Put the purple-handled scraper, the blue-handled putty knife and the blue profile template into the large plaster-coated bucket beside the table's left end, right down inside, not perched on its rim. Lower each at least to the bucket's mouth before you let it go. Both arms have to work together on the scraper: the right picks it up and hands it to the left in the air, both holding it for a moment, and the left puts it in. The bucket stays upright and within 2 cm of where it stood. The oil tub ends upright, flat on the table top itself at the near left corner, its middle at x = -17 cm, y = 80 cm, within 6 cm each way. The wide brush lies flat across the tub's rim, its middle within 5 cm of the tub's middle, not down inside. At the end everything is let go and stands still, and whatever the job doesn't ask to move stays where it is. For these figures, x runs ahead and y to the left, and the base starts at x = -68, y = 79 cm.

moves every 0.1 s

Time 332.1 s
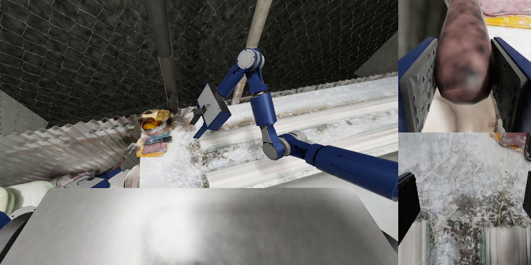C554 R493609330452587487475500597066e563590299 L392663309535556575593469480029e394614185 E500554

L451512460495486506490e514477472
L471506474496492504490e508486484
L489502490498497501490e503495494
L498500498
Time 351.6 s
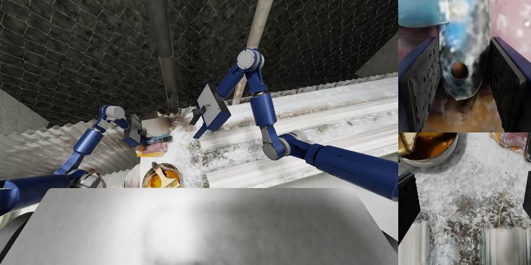C554 R493609330452587487475500597066e563590299 L416677356526596506521500402029e384614282 E500554

L500501500500500500472
L500500500500500500472
L498491489
L496483477
L486474476
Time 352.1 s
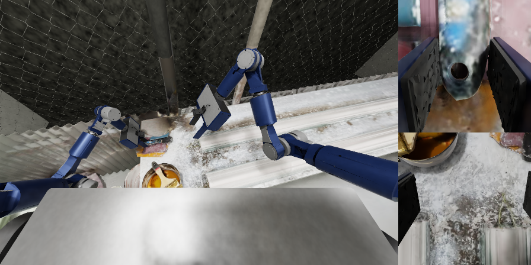C554 R493609330452587487475500597066e563590299 L415672350526596505520500402029e382615279 E500554

L477465480
L473462483
L473461483
L484478490
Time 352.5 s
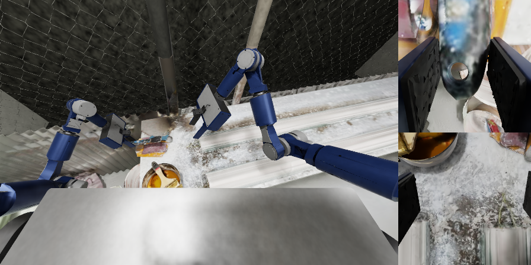C554 R493609330452587487475500597066e563590299 L404657343526596505521500402029e375614276 E500554

L496495498
hold
hold
L500500500500499499490e501501499
L499501499500496498490e502503497
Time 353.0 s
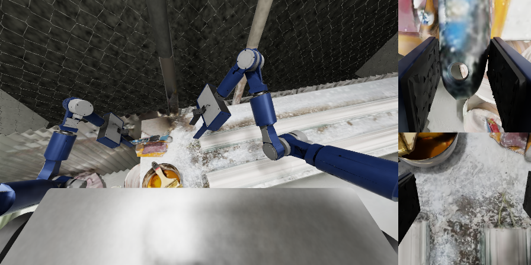C554 R493609330452587487475500597066e563590299 L403656343526596506521500402029e374613276 E500554

L497502499499493495490e504506494
L494505498498490493490e507509491
L492507496498486491490e509511487
L489508494498483490490e510513483
